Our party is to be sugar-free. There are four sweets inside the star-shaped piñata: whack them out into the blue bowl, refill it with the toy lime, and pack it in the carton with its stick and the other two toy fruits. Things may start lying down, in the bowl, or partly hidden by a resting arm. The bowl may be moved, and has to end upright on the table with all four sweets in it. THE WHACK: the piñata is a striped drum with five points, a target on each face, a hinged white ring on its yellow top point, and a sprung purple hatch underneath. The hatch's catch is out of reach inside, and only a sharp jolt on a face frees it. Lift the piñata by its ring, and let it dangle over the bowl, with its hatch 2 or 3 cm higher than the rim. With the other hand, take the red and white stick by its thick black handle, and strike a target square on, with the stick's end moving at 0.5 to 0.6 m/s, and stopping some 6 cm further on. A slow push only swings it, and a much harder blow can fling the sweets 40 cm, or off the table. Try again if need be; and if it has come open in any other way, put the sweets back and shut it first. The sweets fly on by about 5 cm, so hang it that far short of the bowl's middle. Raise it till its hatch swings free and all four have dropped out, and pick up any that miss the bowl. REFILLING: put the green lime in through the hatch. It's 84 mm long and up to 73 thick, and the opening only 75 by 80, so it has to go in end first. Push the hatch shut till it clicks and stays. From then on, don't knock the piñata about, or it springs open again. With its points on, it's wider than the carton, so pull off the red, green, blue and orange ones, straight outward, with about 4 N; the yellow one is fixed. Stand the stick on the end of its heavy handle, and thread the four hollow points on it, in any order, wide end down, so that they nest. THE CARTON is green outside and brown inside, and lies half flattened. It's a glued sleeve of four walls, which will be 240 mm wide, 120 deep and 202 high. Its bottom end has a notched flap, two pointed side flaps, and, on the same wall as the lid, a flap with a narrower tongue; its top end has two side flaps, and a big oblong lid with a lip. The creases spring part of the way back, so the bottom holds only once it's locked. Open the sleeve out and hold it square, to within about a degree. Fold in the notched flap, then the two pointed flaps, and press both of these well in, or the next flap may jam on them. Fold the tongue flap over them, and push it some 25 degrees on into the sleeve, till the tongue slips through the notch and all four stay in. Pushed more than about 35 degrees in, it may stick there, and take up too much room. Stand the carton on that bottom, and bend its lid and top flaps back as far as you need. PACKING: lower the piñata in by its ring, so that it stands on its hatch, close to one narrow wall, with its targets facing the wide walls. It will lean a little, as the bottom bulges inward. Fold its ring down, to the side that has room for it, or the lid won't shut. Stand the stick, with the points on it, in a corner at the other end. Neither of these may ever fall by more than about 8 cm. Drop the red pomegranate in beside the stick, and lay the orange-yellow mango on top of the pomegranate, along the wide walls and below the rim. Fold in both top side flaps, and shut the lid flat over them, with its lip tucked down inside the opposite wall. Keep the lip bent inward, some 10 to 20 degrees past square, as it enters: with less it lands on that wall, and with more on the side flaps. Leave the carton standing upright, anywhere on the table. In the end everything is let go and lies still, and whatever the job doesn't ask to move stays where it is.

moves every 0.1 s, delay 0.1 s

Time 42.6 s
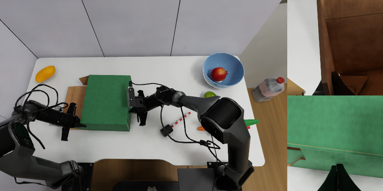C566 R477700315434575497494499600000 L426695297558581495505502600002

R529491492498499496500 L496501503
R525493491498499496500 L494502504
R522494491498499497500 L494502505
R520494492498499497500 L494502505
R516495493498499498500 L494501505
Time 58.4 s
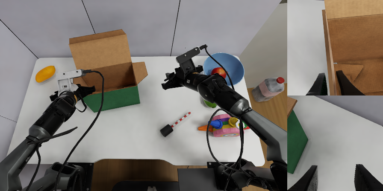C566 R522653341463568563588505547039 L424662331486571569598497522012

R544517504493510497500 L500497500495502492500
R535515502494508498500 L501498501496503494500
R535515502494508498500 L501499501499503492500
R538515502494509498500 L500499502502502490500
R544517503493511498500 L500498503504502487500
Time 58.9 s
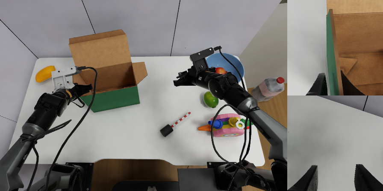C566 R536657343472572563593506535039 L423662331495577564597488522012

R534513501494508499500 L500498503504502490500
R534514501493508499500 L500499502504503490500
R537516501493509500500 L499500501504502488500
R543518502492511500500 L498500501505502487500
R533517501493508500500 L499500501505501490500
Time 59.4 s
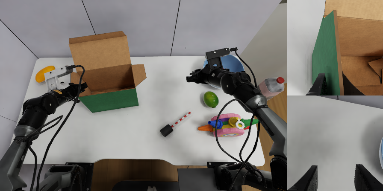C566 R551661345480576562597508521039 L423661331509574566593469521012

R532519501492508500500 L498501501504501490500
R536520502492509500500 L497501501504501489500
R542521503491510501500 L497502500504501487500
R532516502493508501500 L499503500503502490500
R532515502493508501500 L499504500503501490500
